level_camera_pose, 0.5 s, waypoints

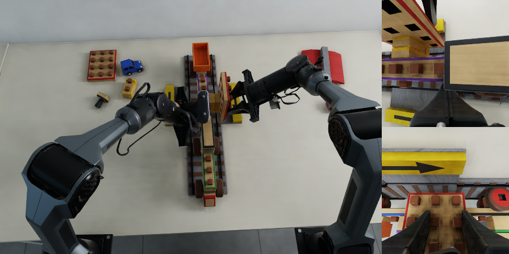R 118 745 433, -71 70 -3, 5 0 -100, 45. L 7 741 378, 45 85 26, 3 28 -96, 0. Camera 827, 0 90 43, 100 0 0
R530686358429570497505500400045 L502685344545585526503528404000

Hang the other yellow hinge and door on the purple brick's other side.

R529686358428570498504501400058 L490685349543585530512528405058
